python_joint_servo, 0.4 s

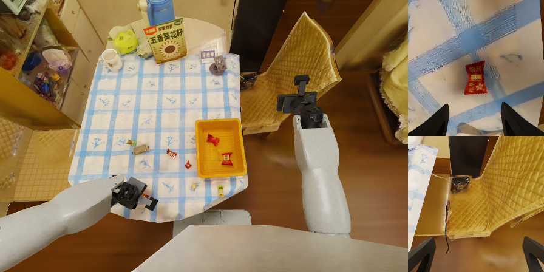R joints 5 -8 -1 98 1 -41 0, 601 -292 239, 79 -10 -61, -1 -99 15, 89. L joints -2 65 -57 -107 -37 19 48, 231 326 72, 0 0 -100, -91 42 0, 52. Torso joints -111. Base. Head 0 69. Camera 159 58 932, 36 0 -93, 1 -100 0
right.servo_j([0.092, -0.131, -0.017, 1.719, 0.018, -0.721, -0.002])
right.gripper.move(0.089)
left.servo_j([-0.035, 1.140, -0.994, -1.862, -0.652, 0.335, 0.843])
left.gripper.move(0.052)
torso.move(-0.111)
base.move(0.000, 0.000, 0.000)
head.move(0.000, 1.198)

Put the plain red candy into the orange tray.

left.servo_j([-0.036, 1.076, -1.014, -1.763, -0.672, 0.326, 0.818])
